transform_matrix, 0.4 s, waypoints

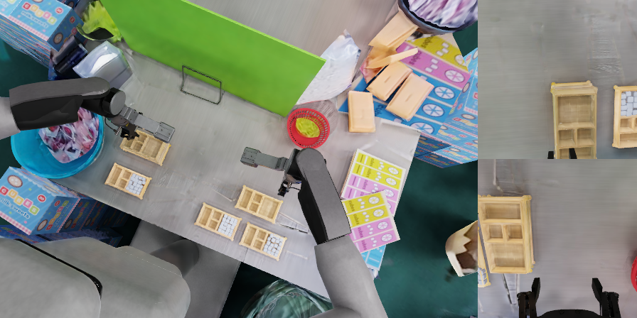R 387 -240 103, 0 0 -100, 100 0 0, 70. L 353 235 102, -2 0 -100, -100 1 2, 21. Camera 232 -151 1071, 16 7 -99, 38 -92 0
right matrix: 0.002 1.000 -0.003 0.387 1.000 -0.002 -0.002 -0.240 -0.002 -0.003 -1.000 0.103; gripper: 0.070
left matrix: -0.011 -1.000 -0.016 0.353 -1.000 0.011 0.005 0.235 -0.005 0.016 -1.000 0.102; gripper: 0.021

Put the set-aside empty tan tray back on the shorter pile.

right matrix: 0.001 1.000 -0.003 0.387 1.000 -0.001 -0.001 -0.240 -0.001 -0.003 -1.000 0.103
left matrix: -0.010 -1.000 -0.003 0.388 -1.000 0.010 0.002 0.240 -0.002 0.003 -1.000 0.118; gripper: 0.070
